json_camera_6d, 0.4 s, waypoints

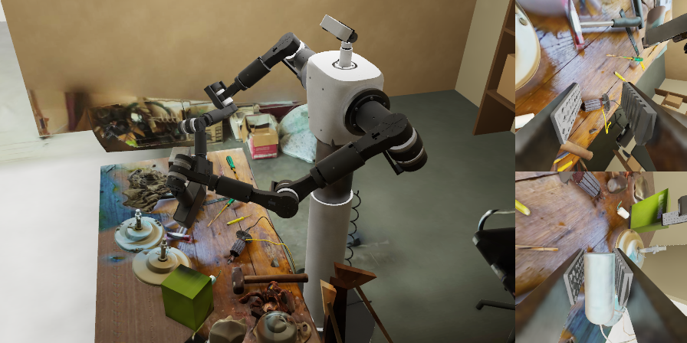R -216 92 1887, 3 98 -18, -33 -16 -93, 26. L -210 151 1734, 13 39 91, 36 -87 33, 40. Camera 1297, 0 -83 -56
{"right": {"position": [-0.216, 0.092, 1.887], "rotation": [0.943, -0.092, -0.319, -0.330, -0.164, -0.930], "gripper": 0.026}, "left": {"position": [-0.210, 0.151, 1.734], "rotation": [-0.923, -0.285, 0.259, 0.361, -0.874, 0.325], "gripper": 0.040}}

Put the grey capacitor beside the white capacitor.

{"right": {"position": [-0.190, 0.079, 1.887], "rotation": [0.958, -0.285, 0.035, -0.055, -0.301, -0.952], "gripper": 0.000}, "left": {"position": [-0.222, 0.088, 1.787], "rotation": [-0.999, -0.037, -0.014, 0.038, -0.999, -0.022], "gripper": 0.040}}
